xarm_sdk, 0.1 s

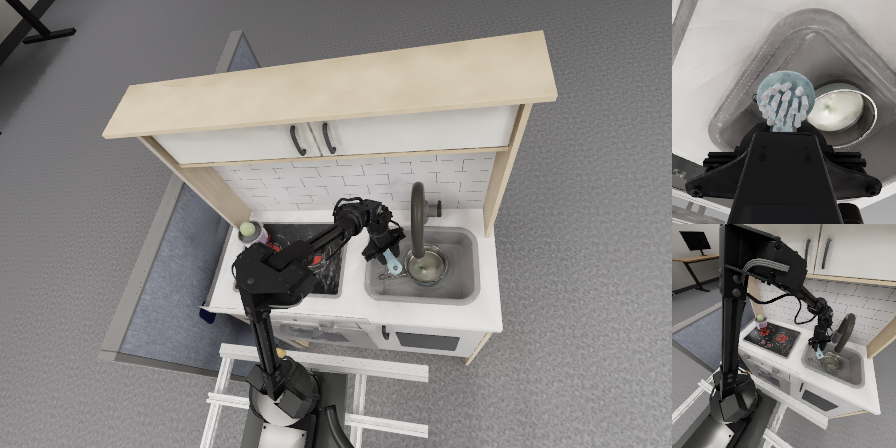R 300 -151 37, -15 -10 -98, 63 -77 -2, 21. Camera 5 -251 746, 44 28 -85, 15 -96 -24
arm.set_servo_cartesian([299.6, -150.6, 37.5, -179.1, 10.6, 39.5])
arm.set_gripper_position(343)

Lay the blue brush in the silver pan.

arm.set_servo_cartesian([303.6, -179.4, 35.6, -180.8, 18.2, 42.8])
arm.set_gripper_position(0)
